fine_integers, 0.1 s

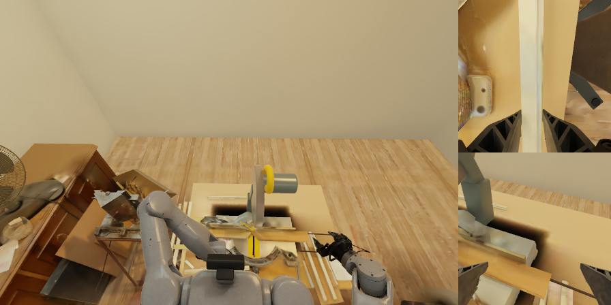R 249 -419 299, 76 25 -60, 33 -94 2, 78. L 144 64 85, -6 0 -100, -100 -8 6, 16. Camera -80 -26 1239, 66 4 -75, 3 -100 -2
24877,-41908,29869,-26532,-4625,-13384,7840,14379,6387,8524,22796,-21015,-631,1650

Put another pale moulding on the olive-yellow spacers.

24877,-41908,29869,-26532,-4625,-13384,7840,17128,8062,12865,23629,-19646,-393,0
